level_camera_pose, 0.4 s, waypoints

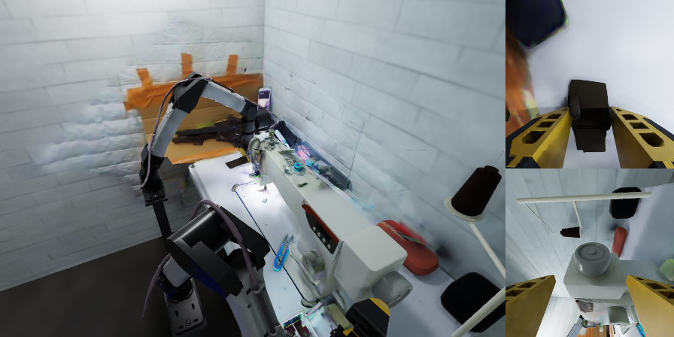R 222 512 216, 79 -4 62, 2 100 4, 93. L -22 668 968, 0 100 0, 53 0 -85, 47. Camera 680, 0 60 80, 100 0 0
R555628304579496562502600504093 L495667492500600500553500415047

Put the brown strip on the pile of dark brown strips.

R555628304579496562502600503094 L493668492499600499553500415041
